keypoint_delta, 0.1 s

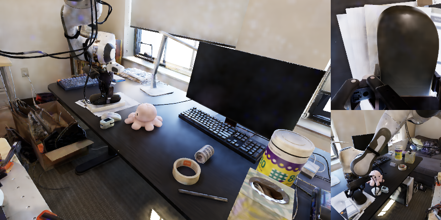R -279 430 915, -4 100 -1, -62 -2 79, 67. Camera 474, 6 44 89, 99 -13 0

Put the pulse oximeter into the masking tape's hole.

R497495502486498533535502468
